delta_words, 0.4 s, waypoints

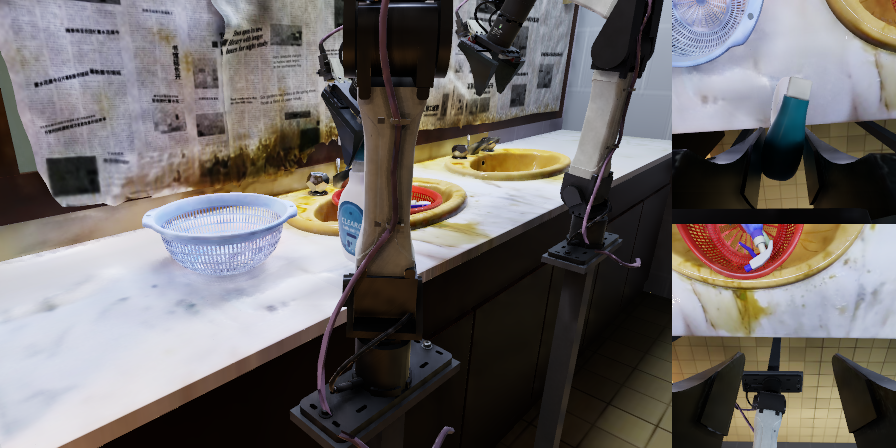R 349 58 1111, -31 89 34, 72 -1 69, 87. L 34 147 772, -35 83 43, 77 0 63, 36. Camera 367, 0 33 94, 100 0 0

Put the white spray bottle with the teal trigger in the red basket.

L right 45 up 21 away 117 tipaway 10 ccw 19 tipleft 3 close 36
